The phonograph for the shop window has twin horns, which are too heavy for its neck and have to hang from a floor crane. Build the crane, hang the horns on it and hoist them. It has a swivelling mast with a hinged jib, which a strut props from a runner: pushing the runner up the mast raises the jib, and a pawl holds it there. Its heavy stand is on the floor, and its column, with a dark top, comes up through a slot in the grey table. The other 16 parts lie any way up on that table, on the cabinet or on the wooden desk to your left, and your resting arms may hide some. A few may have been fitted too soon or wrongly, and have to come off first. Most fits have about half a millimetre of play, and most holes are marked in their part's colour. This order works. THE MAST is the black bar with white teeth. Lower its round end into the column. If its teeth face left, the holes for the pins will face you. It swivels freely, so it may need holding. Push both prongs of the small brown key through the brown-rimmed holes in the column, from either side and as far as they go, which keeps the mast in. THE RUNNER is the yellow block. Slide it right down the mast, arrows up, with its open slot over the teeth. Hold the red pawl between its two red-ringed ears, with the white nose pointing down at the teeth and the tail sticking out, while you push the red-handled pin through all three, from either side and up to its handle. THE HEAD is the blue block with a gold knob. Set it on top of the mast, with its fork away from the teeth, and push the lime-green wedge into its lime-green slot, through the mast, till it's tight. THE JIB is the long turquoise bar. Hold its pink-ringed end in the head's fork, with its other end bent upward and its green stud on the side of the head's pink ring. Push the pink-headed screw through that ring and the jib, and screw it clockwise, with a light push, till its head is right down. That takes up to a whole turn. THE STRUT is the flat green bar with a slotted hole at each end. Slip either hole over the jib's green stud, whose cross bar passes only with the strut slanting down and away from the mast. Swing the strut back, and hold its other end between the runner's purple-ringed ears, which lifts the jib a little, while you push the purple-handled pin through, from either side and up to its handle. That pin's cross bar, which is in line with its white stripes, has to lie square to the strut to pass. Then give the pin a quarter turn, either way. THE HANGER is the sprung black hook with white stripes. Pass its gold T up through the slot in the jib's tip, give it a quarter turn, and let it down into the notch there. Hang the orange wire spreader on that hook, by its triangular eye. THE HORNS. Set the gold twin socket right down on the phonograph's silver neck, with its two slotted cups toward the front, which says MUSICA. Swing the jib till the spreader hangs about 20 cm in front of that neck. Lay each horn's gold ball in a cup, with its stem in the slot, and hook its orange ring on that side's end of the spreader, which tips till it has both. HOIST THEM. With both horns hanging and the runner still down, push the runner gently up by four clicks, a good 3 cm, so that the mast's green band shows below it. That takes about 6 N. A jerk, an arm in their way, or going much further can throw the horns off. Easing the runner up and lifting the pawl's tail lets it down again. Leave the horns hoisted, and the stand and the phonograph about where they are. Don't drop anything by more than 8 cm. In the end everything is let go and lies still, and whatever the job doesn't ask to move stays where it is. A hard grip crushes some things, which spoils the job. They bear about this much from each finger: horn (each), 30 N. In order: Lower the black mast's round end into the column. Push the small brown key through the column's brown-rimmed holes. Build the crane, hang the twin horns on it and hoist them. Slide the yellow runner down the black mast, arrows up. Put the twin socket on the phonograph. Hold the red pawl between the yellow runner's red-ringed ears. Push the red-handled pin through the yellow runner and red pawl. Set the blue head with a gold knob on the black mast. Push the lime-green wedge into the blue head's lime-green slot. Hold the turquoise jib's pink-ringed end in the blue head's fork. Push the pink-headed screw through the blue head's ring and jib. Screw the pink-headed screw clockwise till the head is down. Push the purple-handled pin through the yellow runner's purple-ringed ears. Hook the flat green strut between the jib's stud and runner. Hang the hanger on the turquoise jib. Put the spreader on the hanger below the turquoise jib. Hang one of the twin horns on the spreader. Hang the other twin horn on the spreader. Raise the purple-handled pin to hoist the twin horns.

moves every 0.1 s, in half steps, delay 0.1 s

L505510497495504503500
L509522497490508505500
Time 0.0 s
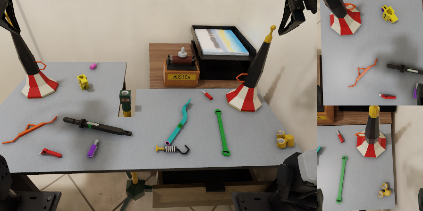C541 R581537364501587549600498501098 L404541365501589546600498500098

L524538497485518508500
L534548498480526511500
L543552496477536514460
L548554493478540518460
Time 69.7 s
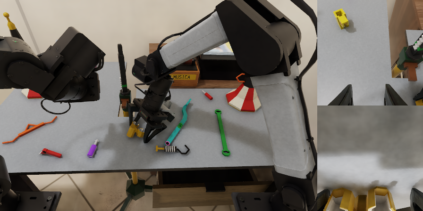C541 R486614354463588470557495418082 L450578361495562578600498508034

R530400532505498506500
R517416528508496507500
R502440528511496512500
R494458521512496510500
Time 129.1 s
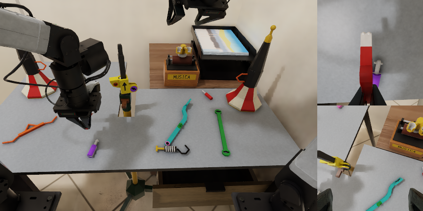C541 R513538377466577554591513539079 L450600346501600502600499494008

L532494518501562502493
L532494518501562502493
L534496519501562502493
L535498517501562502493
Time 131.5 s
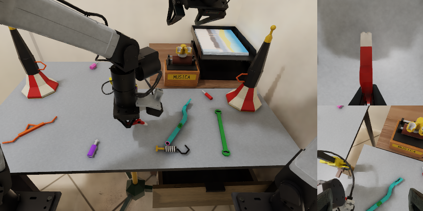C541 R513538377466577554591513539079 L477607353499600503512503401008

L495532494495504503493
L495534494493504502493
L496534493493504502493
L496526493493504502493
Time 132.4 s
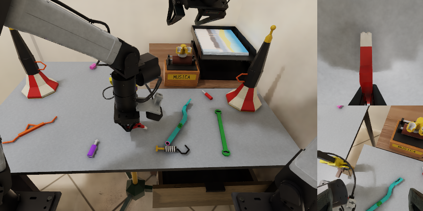C541 R513538377466577554591513539079 L476611352498600502511503401008

L497510495496504501493
L499506496
L499504498
hold
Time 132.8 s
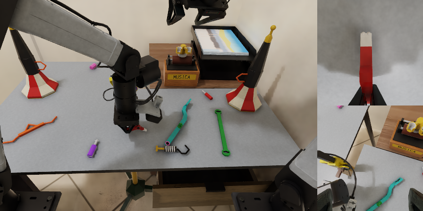C541 R513538377466577554591513539079 L476612352497600501509502400008

hold
L500508500
L500516500
L500522500
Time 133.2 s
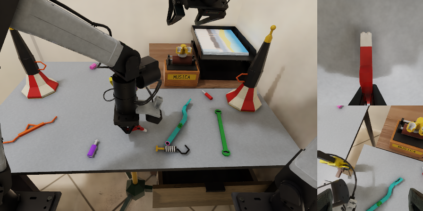C541 R513538377466577554591513539079 L476613352498600502509502400008

L499524498
L499514498
L499506498
L498502499500500500524
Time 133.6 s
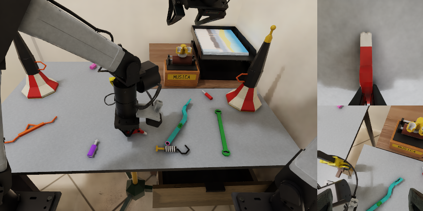C541 R513538377466577554591513539079 L476616352497600502509502400008

L498502499500500500524
L498500499500500500517
hold
hold
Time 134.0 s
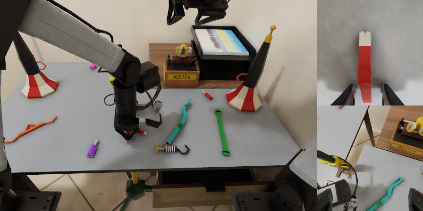C541 R513538377466577554591513539079 L476616352497600501509501400030

hold
L507482506503498497500
L512466510506498493500
L514450510506498493500
L517432513507498492500
L514408510506498493500
L509394505504500495500
L510416507506500493500
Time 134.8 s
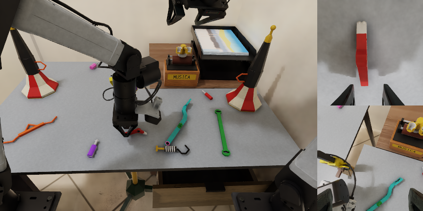C541 R513538377466577554591513539079 L474608350493600498509499400030

L517444511509498490500
L516464511507498492500
L512470508506500493500
L514470508507498492500
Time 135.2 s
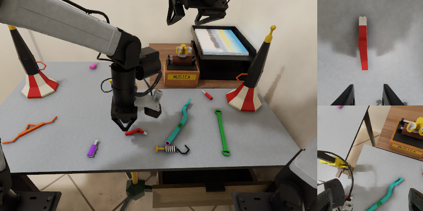C541 R512538377466577554591513539079 L475605351495600499509499400030

L514470508507498492500
L512472508506500493500
L509480505504500495500
L504490501
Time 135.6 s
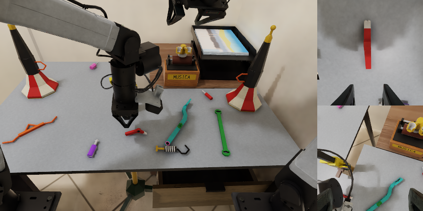C541 R512538377466577554591513539079 L476601352498600502509502400030

hold
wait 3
R514506508502502501500 L491506489495496496500
R526512516502502499500 L480514482490492493500
R545534518506500495500 L464514468488490486500
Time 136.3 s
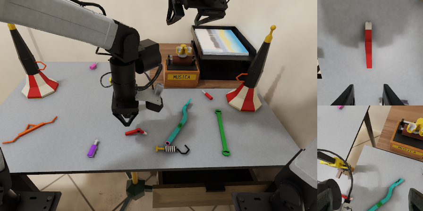C541 R514540379466576555592513538079 L476601350500600500509500400030

R561546518508498494500 L455514464487488481500
R552536507508494494500 L459510471488488484500
R552536501508492494470 L471506472489488482514
R552542501510490495470 L479510471487488480514
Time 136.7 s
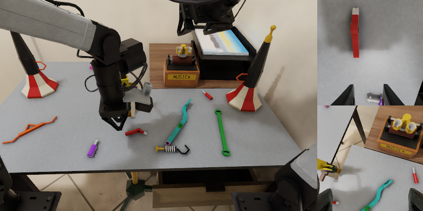C541 R522548382469575558592509538057 L471600346511599498515496401040

R562556502510490495486 L477508466487486475507
R542538498506490493500 L485508475489488482500
R540540493506490493500 L486510477487490481500
R541544496510490495500 L485516479488490478500
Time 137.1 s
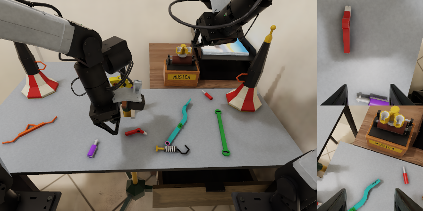C541 R530556383470573561591505540050 L469599343523597496519492402043

R556560494510492495500 L480518475485490475500
R538542492506492495500 L486514477487494481500
R534544489506490495500 L489516482487498480500
R537546494509490497500 L488520486489502474500
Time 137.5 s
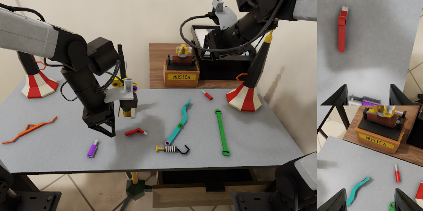C541 R536564384470572562591502541050 L468599342533594494522487403043

R551564490508492494500 L481524486490502470500
R534546489506492495500 L488520486490504478500
R531546488506492495500 L489518486492506477500
R531548493509492498500 L487518494495508474500
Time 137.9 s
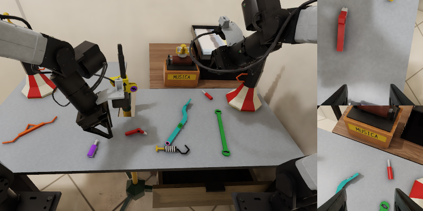C541 R543573384471571565590498543049 L466601342545589493521482404043

R543566490509494498500 L481522494496508470500
R529550488502492499500 L488518490497508476500
R524552490500492500500 L491518489497510476500
R522556502503494503500 L487520494498508472500
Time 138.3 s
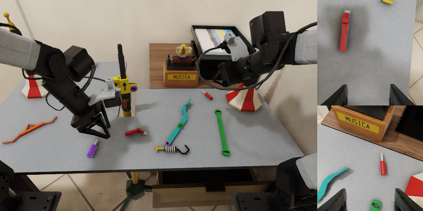C541 R549581384471568567590496543049 L464602343555583492517480404043

R529582502499496504500 L482526497498508470500
R520580496493496504500 L486526490497508476500
R521576498494494505500 L487524488499508475500
R524572505500492506500 L483520493504508472500
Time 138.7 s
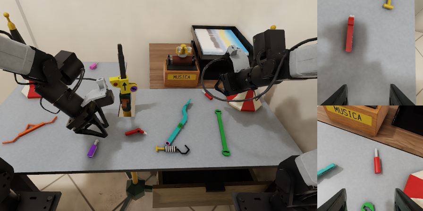C541 R553592386470566568591497542049 L462603345565575495514481403043

R527582506498492508500 L480520496505506468500
R511566512496494505500 L480516496511506464500
R497540524499496504500 L480512496514504458500
R485526521501494502500 L492512493518504461500
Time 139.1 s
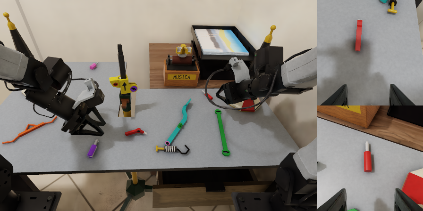C541 R557603390468566568590499543049 L458604349578563503512490401043

R480524519501494502500 L505512491521504465500
R481510513501494502500 L519518485509504476500
R487502509 L523524480496504484500
R493492508 L521526479486502492500
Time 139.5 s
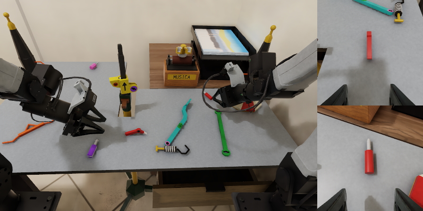C541 R555607391467566567590500544049 L460604351584553510510504401043

R493490508 L519524479485500495500
R493490508 L516520482487500496500
R493490508 L515520484488500497500
R493492508 L513522485488500498500
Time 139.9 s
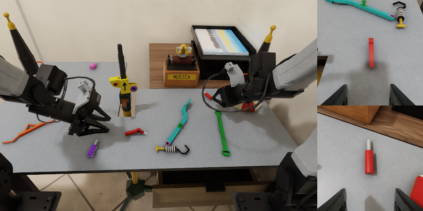C541 R555606391467565568590500544049 L464604352586551510509505401043

R494494505 L513524485488498498500
R497498503 L510524486487498500500
L503528482485498502500
L497530482487498502500
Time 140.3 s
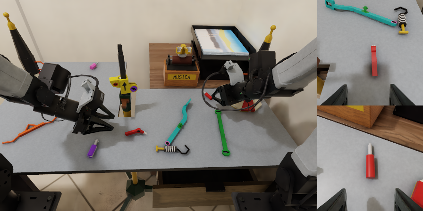C541 R555605392466565568589500545049 L466603353586549510509505400043

L496528484489498503500
L494528484489498503500
L495528482489498503500
L495528482489500503500
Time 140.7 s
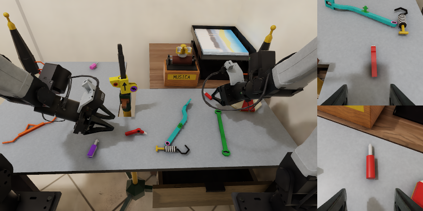C541 R555605392466565568589500545049 L466605352586550509509503400043

L496522486491500503500
L498512493
L497506495
L499504496
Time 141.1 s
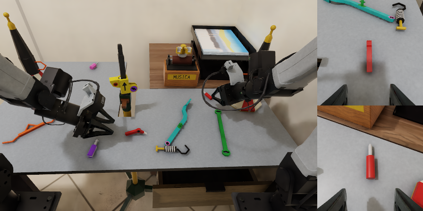C541 R555605392466565568589500545049 L465606351586551508509501400044

L499504496
hold
hold
hold
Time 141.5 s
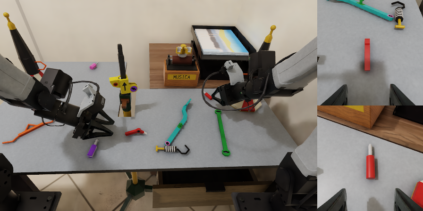C541 R555606392466565568589500545049 L465607351586551508509500400044

hold
R499504504 L506502502
R496508507 L512506502
R490520520 L525514506
R485528531 L538522507
R483532535 L542526506
